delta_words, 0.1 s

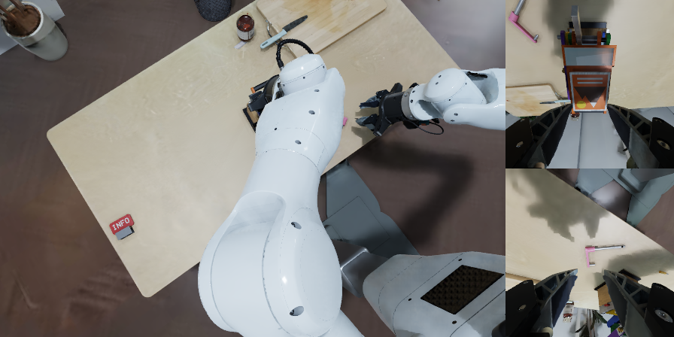R 297 798 290, -42 89 17, -46 -5 -89, 40. L 38 692 304, -21 90 39, -88 0 -48, 55. Camera 903, 0 99 17, 100 0 0

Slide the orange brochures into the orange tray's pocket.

R right 3 down 8 near 2 tipaway 3 ccw 2 tipright 1 open 1 L left 1 up 2 away 2 tipaway 0 close 41
